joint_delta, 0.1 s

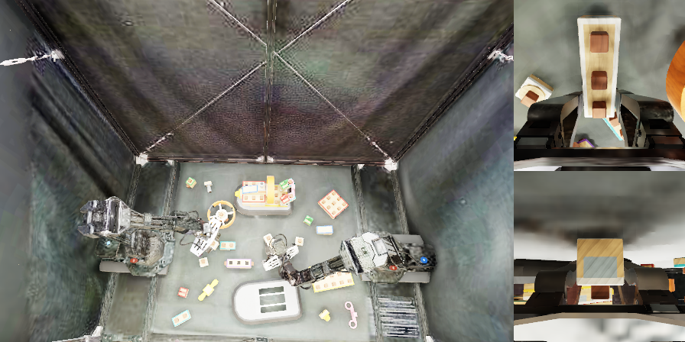R joints 17 30 27 -83 58 142, 43 -27 19, 74 44 -51, -50 86 0, 31. L joints 11 -5 52 -5 38 -137, 30 209 25, -4 -10 -99, 87 -50 1, 31. Camera -219 19 1228, 44 2 -90, 3 -100 0

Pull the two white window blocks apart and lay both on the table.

R503443503529513444470 L501511503496498509469
